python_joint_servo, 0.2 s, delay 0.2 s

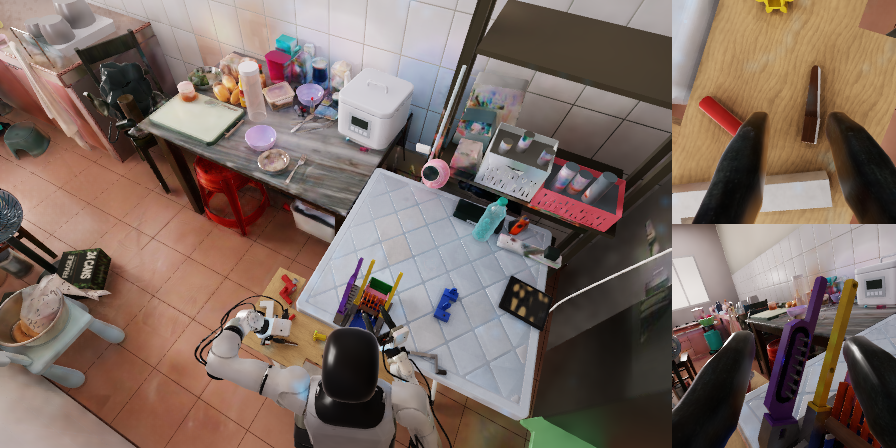R joints 11 -20 16 -40 30 -3 9, 245 -63 202, 85 48 22, 52 -82 -25, 53. L joints -80 98 -110 3 -35 -24 -48, 205 213 56, 3 -52 -86, -100 6 -7, 34. Camera -139 36 1199, 57 3 -82, 8 -100 2
right.servo_j([0.201, -0.344, 0.288, -0.690, 0.532, -0.048, 0.151])
right.gripper.move(0.053)
left.servo_j([-1.401, 1.711, -1.923, 0.053, -0.609, -0.426, -0.837])
left.gripper.move(0.034)

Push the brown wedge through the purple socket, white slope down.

left.servo_j([-1.404, 1.673, -1.920, 0.165, -0.568, -0.488, -0.924])
left.gripper.move(0.036)
